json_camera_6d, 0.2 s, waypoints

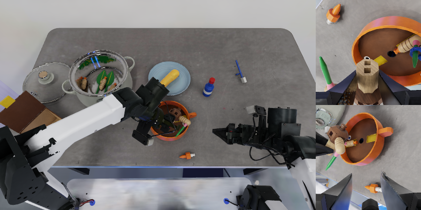R 198 86 608, -66 -5 75, 74 13 66, 35. L 35 62 656, 47 32 82, -73 -38 56, 26. Camera 739, 0 -47 -88
{"right": {"position": [0.198, 0.086, 0.608], "rotation": [0.125, -0.991, 0.049, 0.740, 0.126, 0.661], "gripper": 0.035}, "left": {"position": [0.035, 0.062, 0.656], "rotation": [-0.490, 0.870, -0.054, -0.734, -0.379, 0.563], "gripper": 0.026}}

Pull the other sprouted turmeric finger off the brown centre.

{"right": {"position": [0.195, 0.079, 0.608], "rotation": [-0.024, -0.990, -0.137, 0.764, -0.107, 0.636], "gripper": 0.036}, "left": {"position": [0.035, 0.062, 0.656], "rotation": [-0.490, 0.870, -0.054, -0.735, -0.379, 0.563], "gripper": 0.000}}
